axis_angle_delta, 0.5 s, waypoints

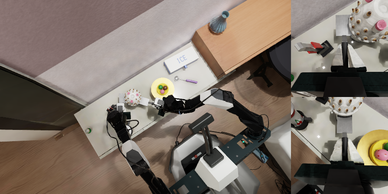R 440 67 93, 62 46 -64, 59 -81 0, 16. L 532 244 96, 55 -36 -75, -55 -83 -1, 16. Camera 350 197 1418, 12 -8 -99, -59 -81 0

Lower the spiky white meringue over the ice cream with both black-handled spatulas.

right position: 0.2 0.1 6.7; rotation: 1.00 -0.04 0.07 0.4; gripper: 0.0
left position: 0.0 0.0 7.0; rotation: 0.62 0.43 0.66 0.1; gripper: 0.0
